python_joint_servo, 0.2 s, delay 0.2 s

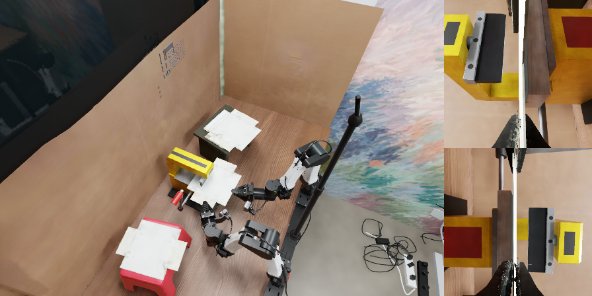R joints 52 96 25 68 32 -89, 330 7 191, 94 34 -1, 0 1 100, 2. L joints 1 106 39 66 52 90, 424 123 188, 62 -78 -1, -3 -1 -100, 3. Camera 106 617 1367, 26 -55 -79, -90 -43 0
right.servo_j([0.901, 1.677, 0.440, 1.186, 0.561, -1.558])
right.gripper.move(0.002)
left.servo_j([0.013, 1.856, 0.673, 1.161, 0.911, 1.575])
left.gripper.move(0.003)

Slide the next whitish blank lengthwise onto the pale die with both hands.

right.servo_j([0.799, 1.818, 0.556, 1.223, 0.446, -1.564])
right.gripper.move(0.000)
left.servo_j([0.012, 1.993, 0.851, 1.143, 0.875, 1.579])
left.gripper.move(0.000)
